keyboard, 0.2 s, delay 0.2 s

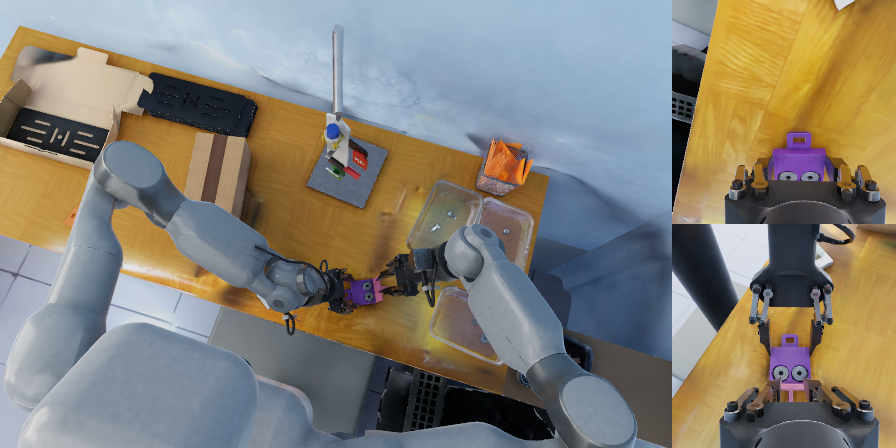R 102 1219 206, -48 87 -7, -16 -1 99, 27. L 45 1270 196, 47 88 6, -13 0 99, 58. Camera 1282, 0 96 28, 100 0 0

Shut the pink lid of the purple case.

R> a4 f15 j1 L> x41
